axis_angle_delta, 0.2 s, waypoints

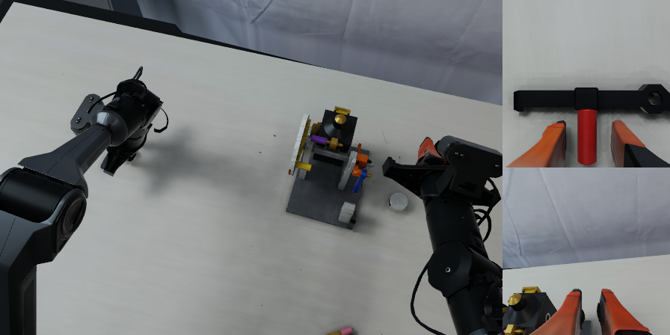R 448 -210 266, 92 13 -38, 4 -97 -22, 14. L 446 329 23, 6 34 -94, 99 -12 2, 32. Camera 68 -32 895, 41 10 -91, 25 -97 0

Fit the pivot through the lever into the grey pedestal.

right position: 0.0 0.0 0.0; gripper: 1.2
left position: -0.1 0.1 -0.5; rotation: -0.53 0.37 0.76 0.2; gripper: 3.3
